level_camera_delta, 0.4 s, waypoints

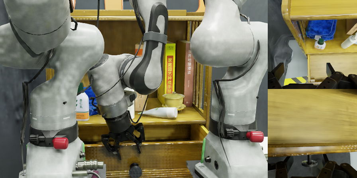R -15 451 1047, 26 93 27, 95 -29 8, 64. L -275 25 1143, -4 87 48, 100 2 4, 88. Camera 416, 0 22 98, 100 0 0

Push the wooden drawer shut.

R496501582509496498500
